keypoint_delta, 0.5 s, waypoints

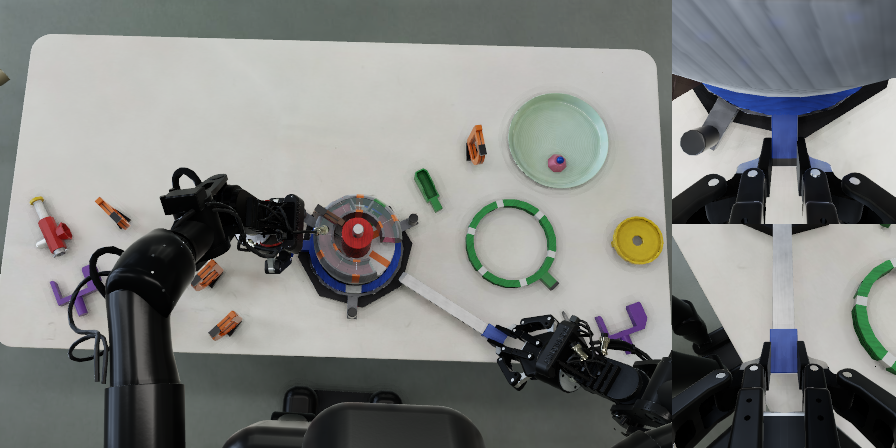R 280 1288 79, -54 76 36, 55 1 83, 24. L -78 1317 246, 33 94 -2, -5 -1 -100, 20. Camera 1358, 0 98 21, 100 0 0

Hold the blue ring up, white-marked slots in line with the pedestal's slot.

R500500500514500520487500480 L501500500502500520500499479
